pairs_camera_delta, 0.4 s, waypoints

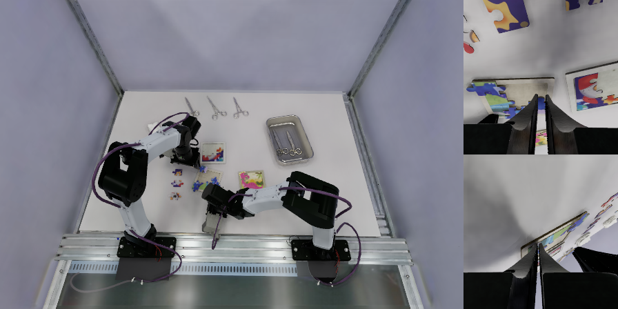R -76 153 992, -48 11 87, -84 -33 -42, 0. L -144 48 1023, -3 45 89, 23 -87 44, 7. Camera 942, 0 -52 -86

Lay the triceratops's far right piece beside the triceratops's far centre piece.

R: position x=+2 y=+3 z=+2 rotation rx=-1.3 ry=+0.5 rz=-0.7 | L: position x=-182 y=-11 z=+3 rotation rx=+0.9 ry=-4.9 rz=-3.6 grip=-7
